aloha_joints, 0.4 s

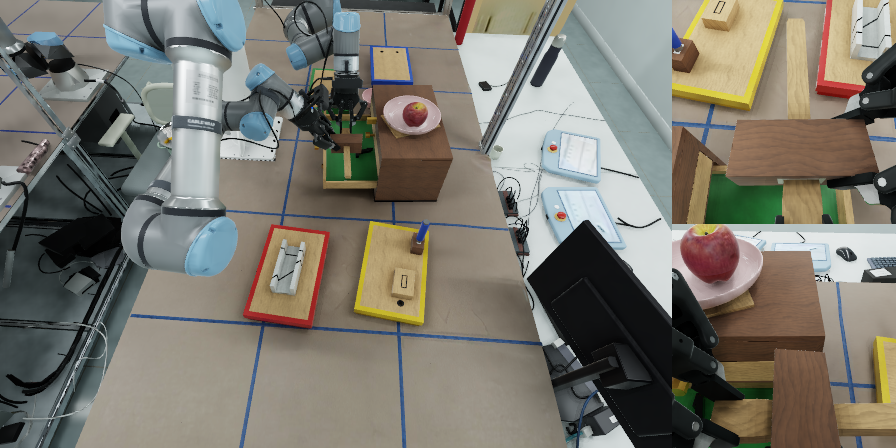R joints 15 -96 140 -79 59 73, 381 -293 256, 67 6 -74, 7 -100 -1, 43. L joints -27 -159 -79 -103 -113 6, 408 -233 261, 3 -45 -89, -100 -6 0, 28. Camera 415 -1131 1006, -2 57 -82, 100 5 1
[-0.467, -2.782, -1.370, -1.800, -1.967, 0.098, 0.32, 0.256, -1.671, 2.451, -1.381, 1.029, 1.281, 0.49]

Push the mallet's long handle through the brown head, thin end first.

[-0.464, -2.796, -1.349, -1.808, -1.965, 0.098, 0.00, 0.256, -1.671, 2.451, -1.381, 1.029, 1.280, 0.03]
